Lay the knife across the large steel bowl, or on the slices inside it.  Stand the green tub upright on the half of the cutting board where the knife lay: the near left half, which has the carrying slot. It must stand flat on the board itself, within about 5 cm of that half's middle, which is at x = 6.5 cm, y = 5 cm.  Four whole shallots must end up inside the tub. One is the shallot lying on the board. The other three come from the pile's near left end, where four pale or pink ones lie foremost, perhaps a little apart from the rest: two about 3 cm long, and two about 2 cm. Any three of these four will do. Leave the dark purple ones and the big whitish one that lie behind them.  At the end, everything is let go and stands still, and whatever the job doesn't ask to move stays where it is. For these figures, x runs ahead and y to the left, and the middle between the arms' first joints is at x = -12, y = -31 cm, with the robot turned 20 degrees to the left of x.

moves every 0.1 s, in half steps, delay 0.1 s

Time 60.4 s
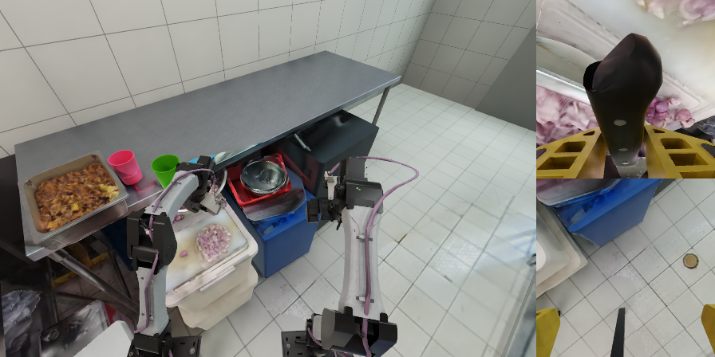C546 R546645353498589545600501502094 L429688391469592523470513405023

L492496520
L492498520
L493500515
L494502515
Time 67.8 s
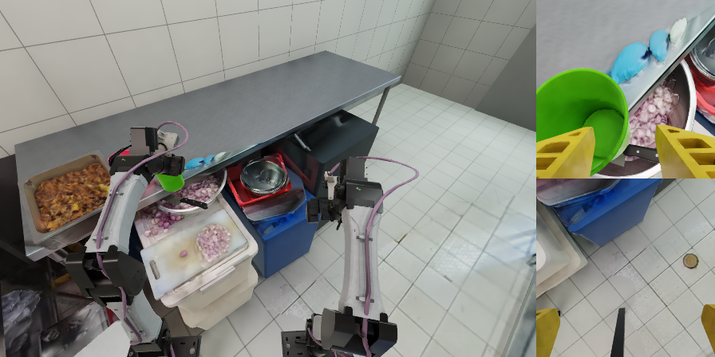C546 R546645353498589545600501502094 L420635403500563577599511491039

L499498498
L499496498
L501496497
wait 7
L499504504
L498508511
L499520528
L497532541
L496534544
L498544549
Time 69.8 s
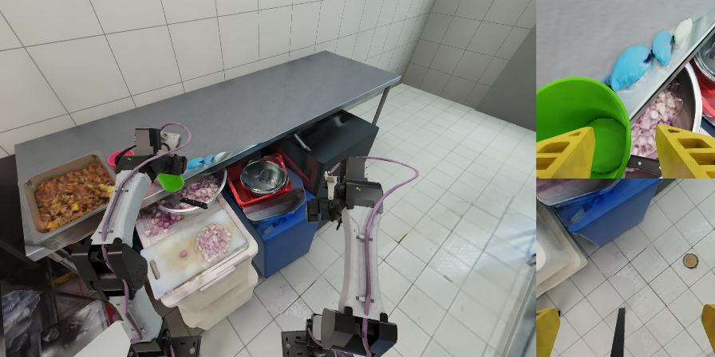C546 R546645353498589545600501502094 L420639408500563577599511491039

L496530533
L496530533
L497530535
L497532535
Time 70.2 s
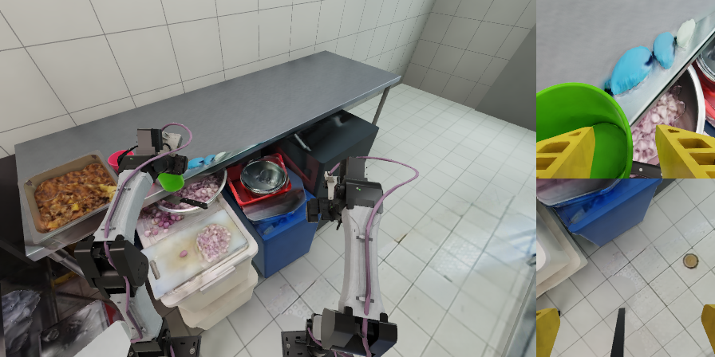C546 R546645353498589545600501502094 L420641410500563578599511491039

L498530530
L498524526
L497518522
L499520522
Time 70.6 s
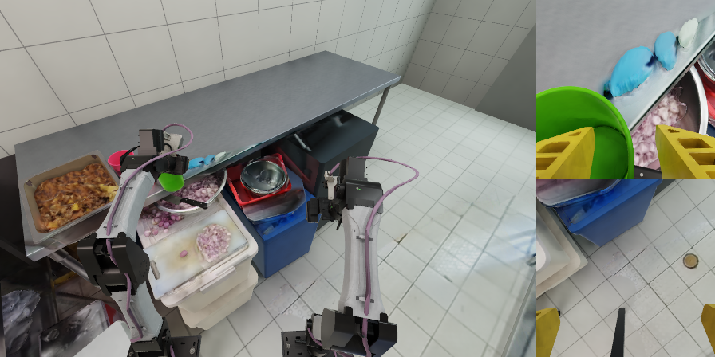C546 R546645353498589545600501502094 L420642411500563578599511491039

L499520522500500500461
L499520522500500500461
L498518518500500500483
L499516511498500501493
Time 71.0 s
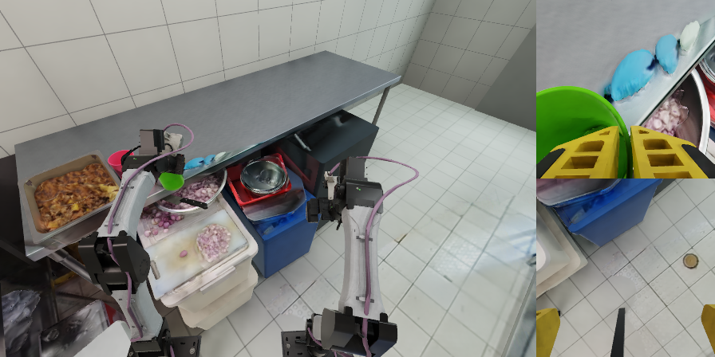C546 R546645353498589545600501502094 L420643413500562578599512491007

L498518507498500501493
L498516507498500501493
L499516504
L499518503
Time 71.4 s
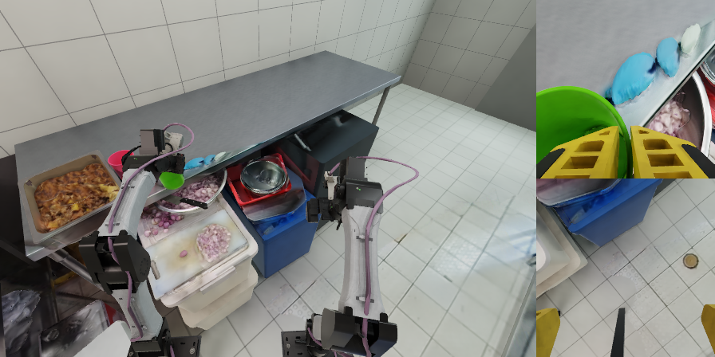C546 R546645353498589545600501502094 L420643414500561579599512491007

L501516502
L500518500
L499516498
L501516496493498498493
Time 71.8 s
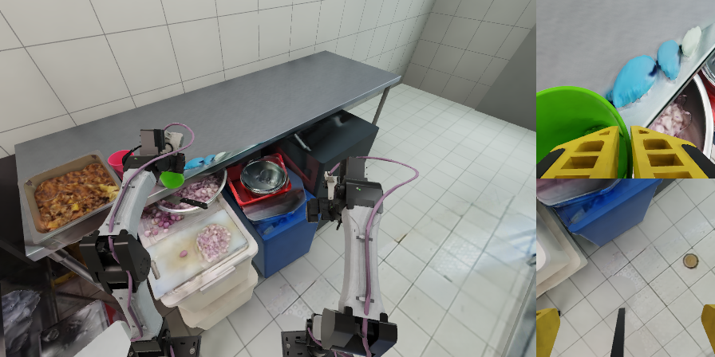C546 R546645353498589545600501502094 L420643415500560580599513491007

L501516496493498498493
L501516496493498498493
L500516494493498498493
L500516494493498498493
L501516496493498498493
L501516496493498498493
R484506497503496501500 L504506492493500498493
R469512496506492504500 L504496488493500498493
R442522492511486509500 L511482482494500500493
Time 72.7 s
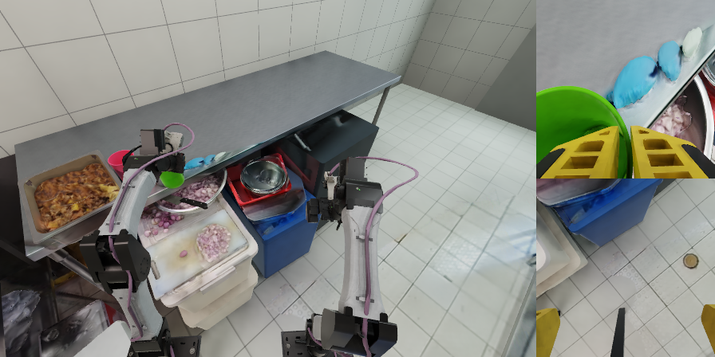C546 R546646353497590544600501503094 L420643415500561580599513491007

R423524490518482511500 L516468471
R418522494522482514500 L518456466
R415520499524482515500 L529450456
R415520506525482517500 L539444447
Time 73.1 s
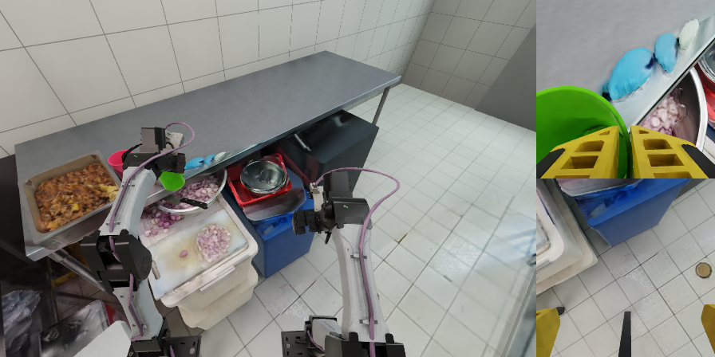C546 R534652349489587548599504514094 L421643413500565576599511491007

R412522507525482517500 L544438438507502502493
R434510510522488514500 L537438441507502502493
R434508510522488516500 L539436434511500501493
R429510509524488515500 L537436430513500502493
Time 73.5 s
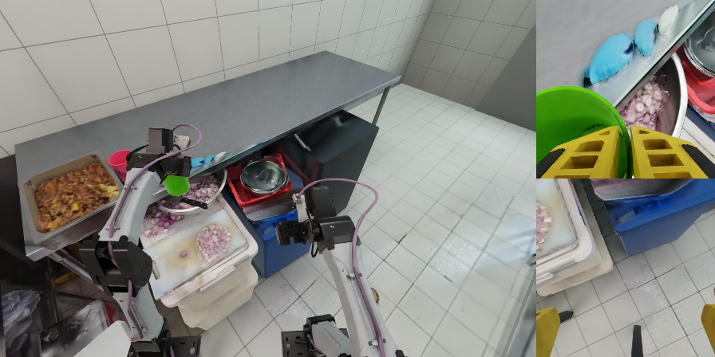C546 R522657347479582553596509525094 L428643406500569573599510490007

R417520503525484517500 L544432419516500503493
R436510505522488514500 L534418438524500502493
R438506511523490513500 L518418441528498503493
R432506512524490515500 L505428439527496504493
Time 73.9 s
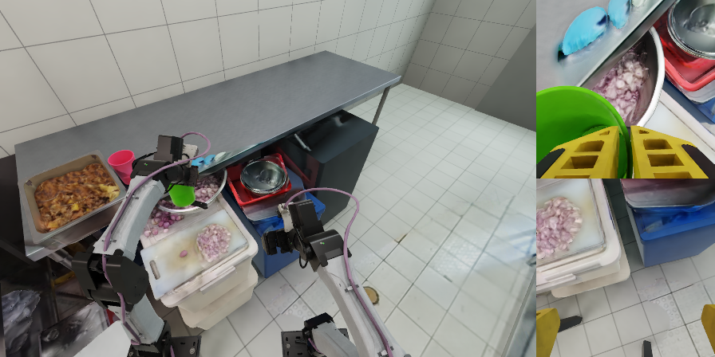C546 R511662345468577555592513536094 L435645395501573569599510488007

R417516505524486515500 L503436434527498504493
R437508509522492514500 L503428453528498503493
R436502511524492515500 L490432453530500502493
R432500512527492518500 L475442451530500500493
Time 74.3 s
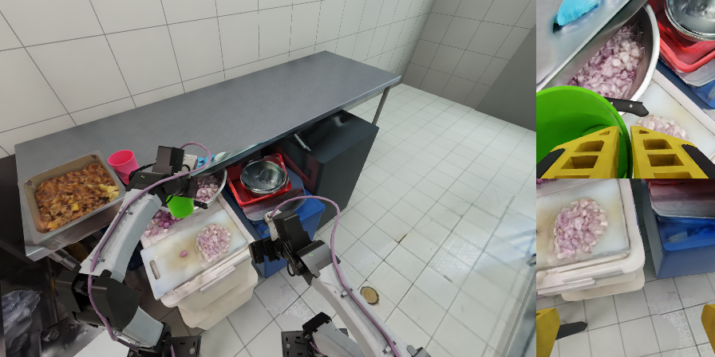C546 R500667343459572556588514546094 L436646385500574568599511489007

R417508505527486518500 L465458440528500501493
R435502507522490516500 L472446457530500500493
R434498510525492517500 L472444461532504502493
R426500513525490519500 L472450461534506501493
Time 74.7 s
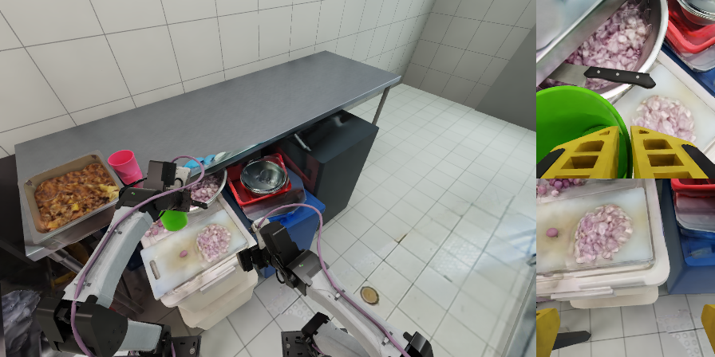C546 R489671341450565558582514555094 L432651375498575567599511492007

R413512504525486519500 L465464448530506502493
R433506508521490518500 L477454463530506502493
R431498509524490519500 L481458477533508504493
R425494509527490523500 L480472484531510504493
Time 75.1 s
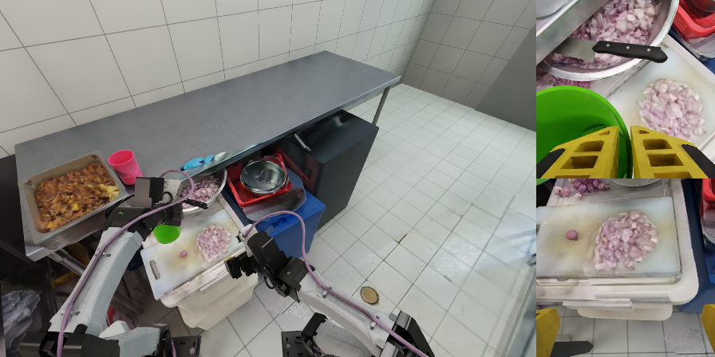C546 R478676340442559557576513563094 L426655366497574567599510493007

R410502501527484523500 L473492477528508503493
R429498503522488520500 L481474487529510505493
R428492506524488521500 L485476501533510504493
R421488504527486524500 L485484511535512505493
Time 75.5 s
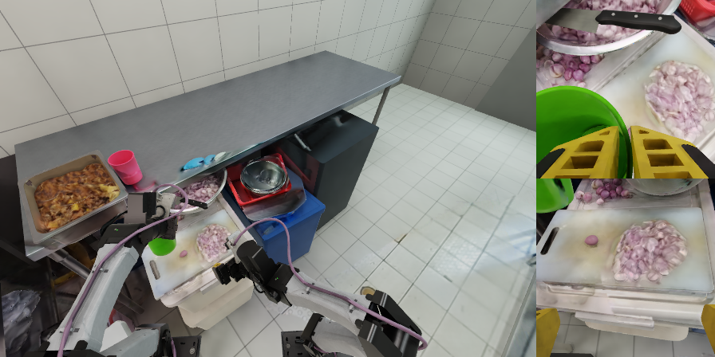C546 R468681338435552555570513570094 L422663360497575566599509494007

R410500497529482524500 L478506510534510505493
R430496499524486519500 L486488513532510506493
R429488501525486523500 L488482521534510507493
R421482504527486524500 L486482526539510508493
